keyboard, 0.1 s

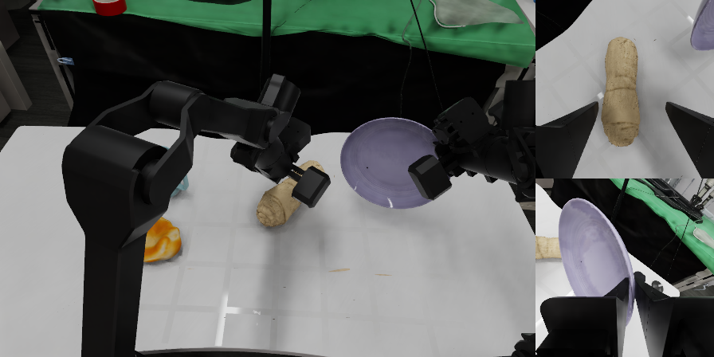R 292 456 500, -18 56 81, 82 -38 44, 5. L 39 565 515, 30 89 35, 76 0 -65, 78. Camera 668, 0 73 68, 100 0 0

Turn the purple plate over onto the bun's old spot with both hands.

R> a6 r1 i1 q3 l3 x5 L> d1 r12 s14 i6 e1 l5 x12
